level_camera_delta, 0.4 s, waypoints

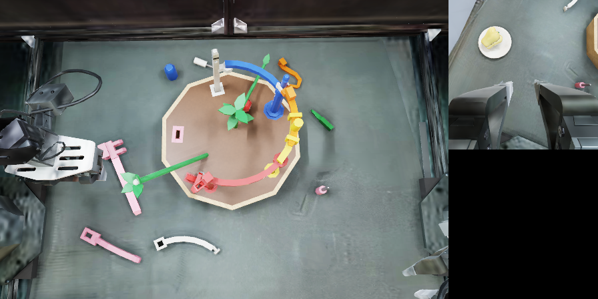R 255 500 -75, -48 86 -20, -38 0 92, 24. L -239 596 86, 26 97 -4, -97 26 2, 35. Camera 718, -1 98 22, 100 1 0

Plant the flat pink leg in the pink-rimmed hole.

R495502500501501500501 L502526528486466510501
